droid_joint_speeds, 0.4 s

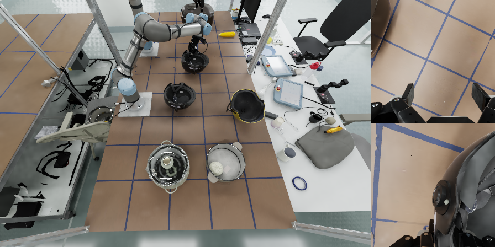R joints 126 -45 56 -75 -92 17, 459 112 116, -36 -28 -89, 34 -93 15, 31. L joints -71 -90 -92 -79 90 -6, 549 425 344, 15 6 -99, 43 -90 1, 87. Camera 417 -1118 993, -1 49 -87, 100 -1 -1

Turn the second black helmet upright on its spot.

[0.00, 0.00, 0.00, 0.00, 0.00, 0.00, 1.00, 0.00, 0.00, 0.00, 0.00, 0.00, 0.00, 0.00]
